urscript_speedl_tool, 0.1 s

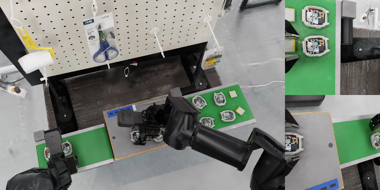R -19 1062 327, -42 91 -5, -10 1 99, 49. L -271 1114 247, -11 91 41, 96 -1 28, 32. Camera 1198, 0 91 42, 100 0 0

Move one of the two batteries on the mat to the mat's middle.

speedl(in_tool([0.011, 0.029, -0.123, 0.00, -0.03, 0.02]), a=5) # right
rq_move(142) # right
speedl(in_tool([0.095, 0.072, -0.182, -0.04, 0.03, 0.02]), a=5) # left
rq_move(172) # left
